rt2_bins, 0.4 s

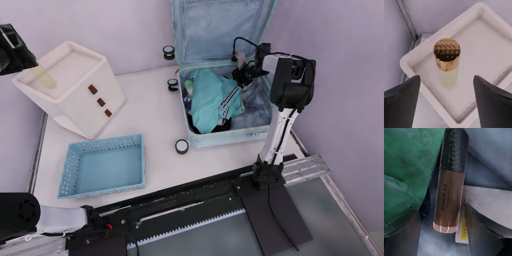R 484 -404 58, 57 39 -72, 56 -83 0, 49. L 440 364 397, 95 14 -29, 14 -99 -2, 62. Camera -116 3 720, 51 -15 -85, -27 -96 0

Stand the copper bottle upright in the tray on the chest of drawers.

0 128 128 128 128 129 128 234 128 128 128 128 128 128 66
